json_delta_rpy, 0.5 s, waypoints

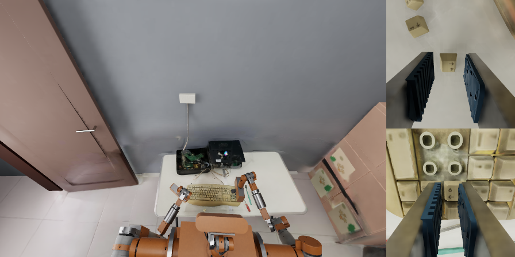R 456 -247 45, 0 -2 -100, 100 -1 0, 12. L 438 221 35, 24 11 -96, -56 -80 -23, 25. Camera -105 76 1374, 70 3 -71, 5 -100 0

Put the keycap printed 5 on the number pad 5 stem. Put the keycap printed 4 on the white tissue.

{"right": {"position": {"x": -36.7, "y": 89.0, "z": 29.8}, "rotation": {"roll": 0.6, "pitch": 0.4, "yaw": 14.6}, "grip": 0.28}, "left": {"grip": 0.27}}
